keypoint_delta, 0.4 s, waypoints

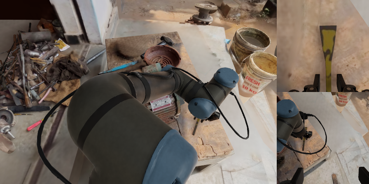R 340 342 108, 20 87 45, 91 0 -40, 87. L 289 768 364, 0 100 0, 89 0 -45, 30. Camera 781, 0 83 56, 100 0 0

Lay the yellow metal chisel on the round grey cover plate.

R500500500496500502504500498 L499496500474500512526500486
